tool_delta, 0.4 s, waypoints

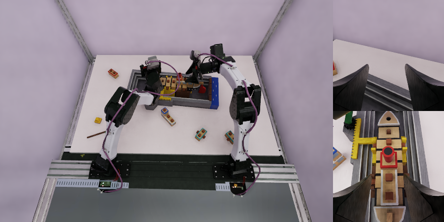R 100 776 640, -92 37 10, 11 1 99, 53. L -119 766 727, -33 -17 93, 94 0 33, 61. Camera 935, -1 88 48, 100 2 0

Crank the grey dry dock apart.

R502501498500502499501 L502499498499500500499
